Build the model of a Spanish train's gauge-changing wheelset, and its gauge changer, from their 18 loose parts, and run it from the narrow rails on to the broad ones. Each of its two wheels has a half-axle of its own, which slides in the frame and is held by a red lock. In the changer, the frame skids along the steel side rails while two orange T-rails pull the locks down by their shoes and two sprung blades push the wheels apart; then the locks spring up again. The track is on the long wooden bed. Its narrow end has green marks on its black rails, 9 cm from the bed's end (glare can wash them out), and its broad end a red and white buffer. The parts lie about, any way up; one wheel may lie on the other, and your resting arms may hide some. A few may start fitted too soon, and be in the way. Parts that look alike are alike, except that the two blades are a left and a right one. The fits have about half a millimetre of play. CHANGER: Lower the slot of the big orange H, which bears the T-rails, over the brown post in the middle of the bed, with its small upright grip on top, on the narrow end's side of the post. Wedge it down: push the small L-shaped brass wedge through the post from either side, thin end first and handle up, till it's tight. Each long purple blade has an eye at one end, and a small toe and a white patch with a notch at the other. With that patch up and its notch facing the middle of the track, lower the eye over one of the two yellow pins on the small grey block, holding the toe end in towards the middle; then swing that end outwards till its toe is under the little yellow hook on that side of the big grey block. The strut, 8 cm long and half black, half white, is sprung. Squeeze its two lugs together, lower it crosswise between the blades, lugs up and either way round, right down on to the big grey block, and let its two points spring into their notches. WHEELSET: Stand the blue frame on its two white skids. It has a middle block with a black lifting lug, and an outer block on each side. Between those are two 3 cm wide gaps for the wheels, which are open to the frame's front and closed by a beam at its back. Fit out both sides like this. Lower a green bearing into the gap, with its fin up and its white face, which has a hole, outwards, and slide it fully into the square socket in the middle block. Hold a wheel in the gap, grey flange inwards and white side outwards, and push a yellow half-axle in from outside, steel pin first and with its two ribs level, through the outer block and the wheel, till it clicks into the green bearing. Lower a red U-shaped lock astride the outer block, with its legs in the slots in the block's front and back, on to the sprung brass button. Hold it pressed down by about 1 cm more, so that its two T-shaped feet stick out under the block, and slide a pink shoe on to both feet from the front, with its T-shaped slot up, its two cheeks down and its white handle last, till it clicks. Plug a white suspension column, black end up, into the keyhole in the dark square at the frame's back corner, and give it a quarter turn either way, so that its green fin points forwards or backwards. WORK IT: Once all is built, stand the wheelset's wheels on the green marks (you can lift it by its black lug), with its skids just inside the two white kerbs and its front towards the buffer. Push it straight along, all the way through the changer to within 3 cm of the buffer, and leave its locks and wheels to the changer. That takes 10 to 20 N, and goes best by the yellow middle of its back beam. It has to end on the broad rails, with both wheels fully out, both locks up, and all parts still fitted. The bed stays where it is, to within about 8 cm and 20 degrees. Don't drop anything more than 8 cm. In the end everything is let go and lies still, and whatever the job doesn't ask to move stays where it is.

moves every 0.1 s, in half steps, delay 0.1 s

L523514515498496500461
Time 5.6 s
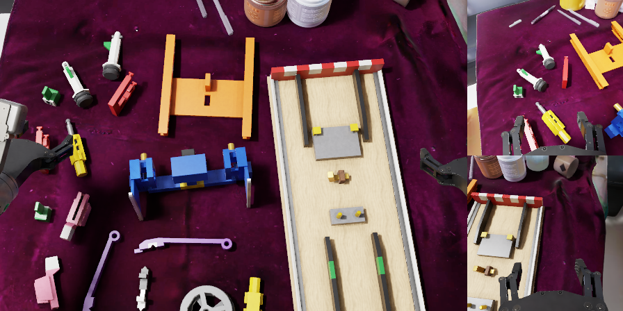C571 R588731331480559578597501524073e581721208 L424733338523560577595503469073e413720214

L544526529496492500461
L554526531496494498472
L554526531496494498491
L556530535494492498500
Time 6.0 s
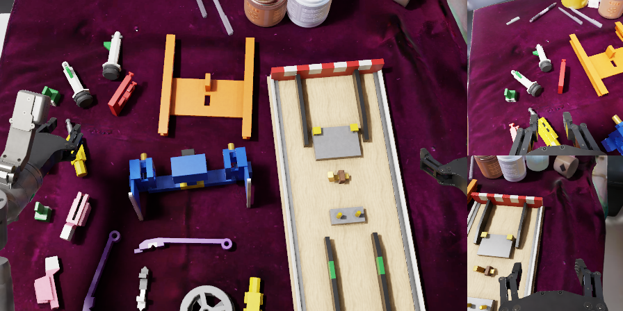C571 R588731331480559578597501524073e581721208 L431738343519562576597503474035e420723219

L560530536496492498500
L558528536496492498500
L560532534494492498500
L558530536494492498500
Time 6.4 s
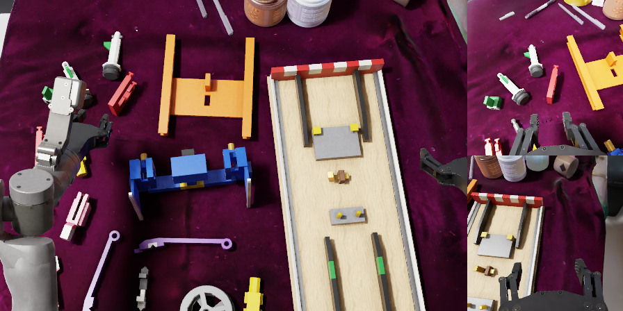C571 R588731331480559578597501524073e581721208 L441744350514564575598502481034e431726226

L560530536496492498500
L558530536496492498500
L560530534494492498500
L558530536494492498500
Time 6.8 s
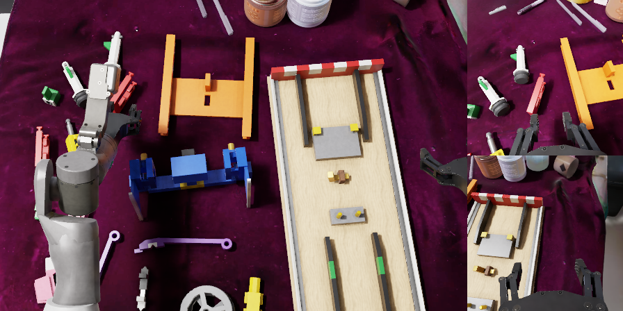C571 R588731331480559578597501524073e581721208 L452751357509567574599501487034e443727233

L554526535496494498500e532492534
L546524527496494500500e518492529
L533520522
L525510512
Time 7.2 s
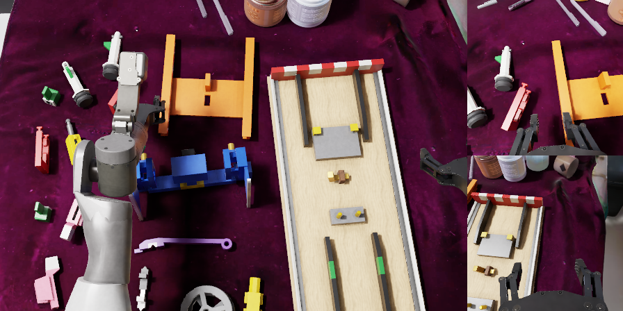C571 R588731331480559578597501524073e581721208 L461756363505569572600501492034e450725239

L515510511498498498500
L513512515
L513512515500496500500e489496517
L509510511e481496515
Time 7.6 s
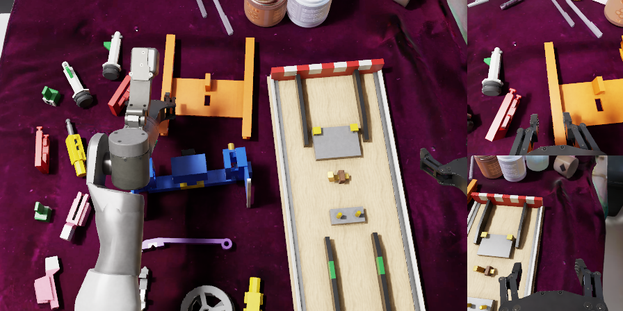C571 R588731331480559578597501524073e581721208 L465758366505570571600499494034e452724242

L507508510
L509506509498500500500
L509508509
L511508509e487496515
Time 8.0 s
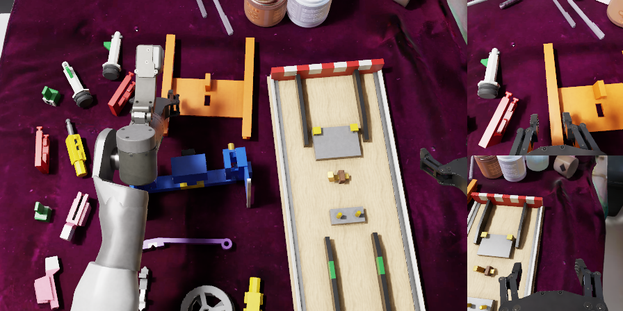C571 R588731331480559578597501524073e581721208 L466760368504570571600500495034e450723244

L506506508500498500500e479496513
L498500504
hold
hold
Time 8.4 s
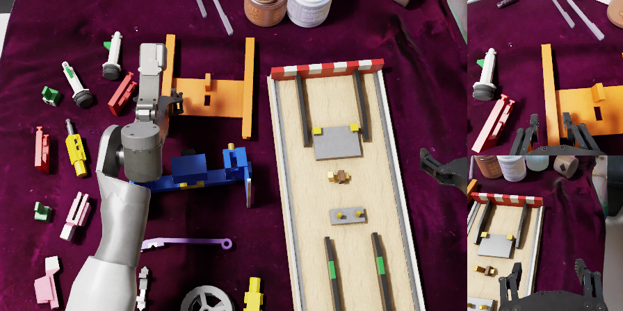C571 R588731331480559578597501524073e581721208 L467761369503571571600500496034e448723246

hold
L505512512
L505520522
L505522520
L503516516e481490521
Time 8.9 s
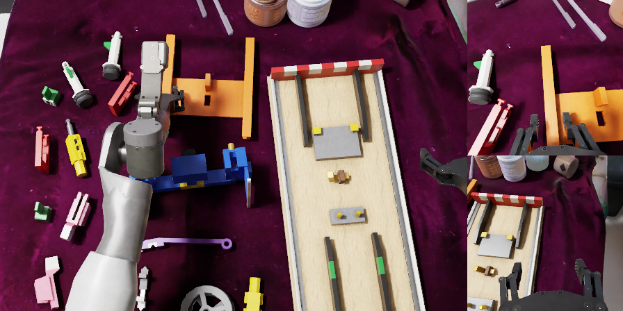C571 R588731331480559578597501524073e581721208 L468763371503571571600500496034e448722248

L501514514e477492519
L495512514
L501510512
L503510510
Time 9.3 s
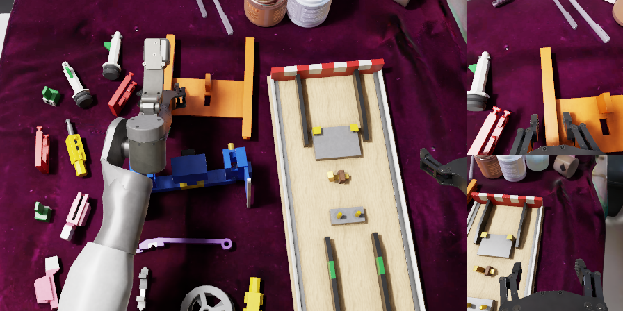C571 R588731331480559578597501524073e581721208 L468766374503571571600500496034e446721251

L503510510
L501510510e483492515
L500506506e483494513
L494502504
